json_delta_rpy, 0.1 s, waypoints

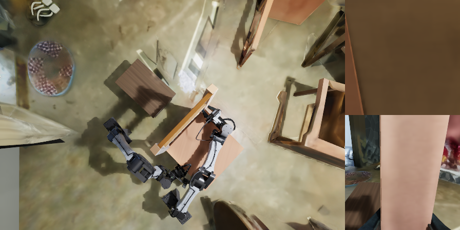R 515 87 536, -10 99 5, 99 9 9, 31. L 234 -139 388, 100 -8 0, 0 3 -100, 83. Camera 289 88 1667, 5 6 -100, 77 -63 0

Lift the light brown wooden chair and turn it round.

{"right": {"position": {"x": 4.0, "y": 8.4, "z": -31.9}, "rotation": {"roll": -2.0, "pitch": 6.5, "yaw": -2.2}, "grip": 0.50}, "left": {"position": {"x": -6.1, "y": 13.3, "z": -5.2}, "rotation": {"roll": 1.0, "pitch": 0.4, "yaw": 2.0}, "grip": 1.00}}
